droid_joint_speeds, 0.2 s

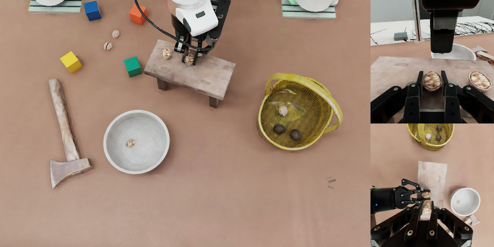R joints 37 28 23 -84 -13 109 -14, 403 32 279, 2 -2 -100, 96 -26 3, 26. L joints -101 17 37 -135 114 132 -155, 400 43 208, 93 -24 -29, -25 -97 0, 32. Camera 873 49 1033, -31 -2 -95, -3 100 -1

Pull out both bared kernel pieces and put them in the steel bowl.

[0.01, 0.00, -0.01, -0.01, -0.01, 0.02, 0.02, 1.00, 0.00, 0.00, 0.00, 0.00, 0.00, 0.00, 0.00, 1.00]
